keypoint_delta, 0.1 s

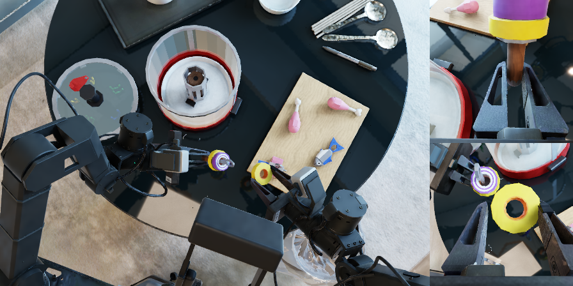R 101 786 61, -63 40 67, 78 34 53, 45. L -22 860 106, 92 39 3, -6 21 -98, 15. Camera 960, 0 99 16, 100 0 0

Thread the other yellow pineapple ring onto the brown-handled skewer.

R495495491499492502488490499 L500497501501497516499502487
